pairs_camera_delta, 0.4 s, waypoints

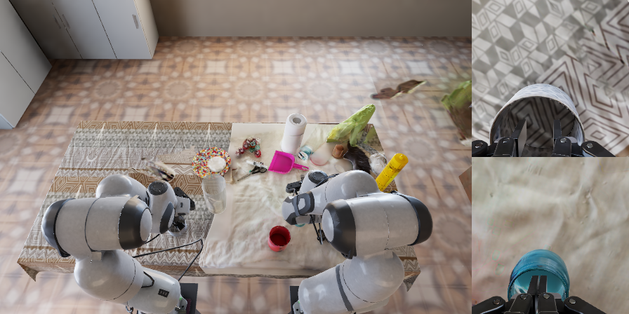R 291 268 1278, 2 57 82, 96 -23 14, 4. L -268 303 1276, 1 57 82, 71 57 -41, 31. Camera 1253, -2 -57 -82

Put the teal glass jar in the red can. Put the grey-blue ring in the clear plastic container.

R: rotation rx=+0.0 ry=+0.0 rz=+0.2 grip=+40 | L: position x=-1 y=+0 z=-1 rotation rx=+0.0 ry=+0.4 rz=+0.2 grip=+40
